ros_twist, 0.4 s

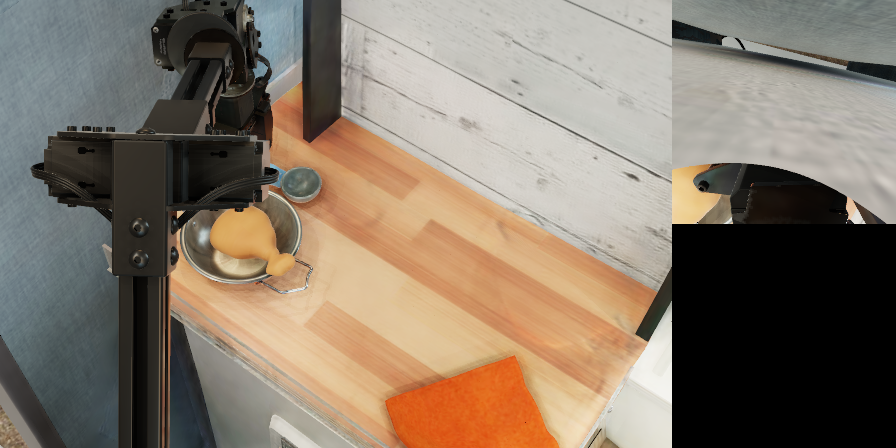R 349 281 14, 2 0 -100, 96 27 2, 40. Camera -2 -120 614, 46 39 -80, 64 -77 0

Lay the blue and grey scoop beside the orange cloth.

twist: {linear: {x: 0.001, y: -0.002, z: 0.000}, angular: {x: 0.01, y: 0.00, z: 0.03}}
gripper: {position: 0.000}
